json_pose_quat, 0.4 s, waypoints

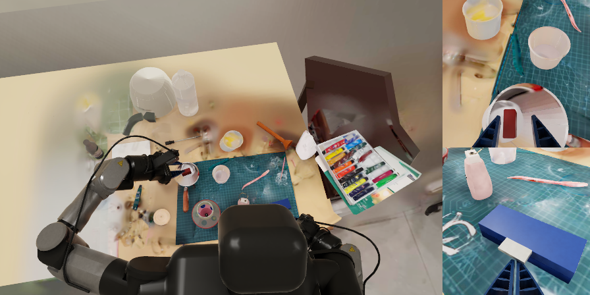R 227 -201 20, 61 65 -45, 73 -69 0, 2. L 411 190 117, 25 -70 -67, -94 -34 0, 28. Camera 19 37 1217, 39 -1 -92, -3 -100 -1
{"right": {"position": [0.227, -0.201, 0.020], "rotation": [0.207, -0.783, -0.336, -0.480], "gripper": 0.002}, "left": {"position": [0.411, 0.190, 0.117], "rotation": [0.236, 0.746, -0.526, 0.334], "gripper": 0.028}}

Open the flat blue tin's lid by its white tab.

{"right": {"position": [0.234, -0.195, 0.022], "rotation": [0.206, -0.781, -0.344, -0.478], "gripper": 0.001}, "left": {"position": [0.412, 0.190, 0.116], "rotation": [0.233, 0.747, -0.523, 0.338]}}
